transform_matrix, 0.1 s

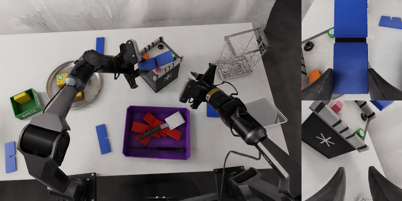R 351 -147 234, 78 31 -54, 62 -33 71, 27. L 410 28 233, 30 -70 -64, -95 -24 -18, 42. Camera -2 0 906, 38 1 -93, -4 -100 -2
right matrix: -0.044 0.619 0.784 0.351 0.893 -0.328 0.309 -0.147 0.448 0.714 -0.539 0.234; gripper: 0.027
left matrix: 0.027 -0.954 0.298 0.410 -0.669 -0.238 -0.704 0.028 0.743 -0.180 -0.645 0.233; gripper: 0.042

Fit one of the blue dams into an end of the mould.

right matrix: -0.279 0.498 0.821 0.349 0.923 -0.097 0.372 -0.134 0.265 0.862 -0.432 0.235; gripper: 0.026
left matrix: 0.025 -0.955 0.296 0.410 -0.665 -0.237 -0.708 0.027 0.746 -0.179 -0.641 0.231; gripper: 0.000
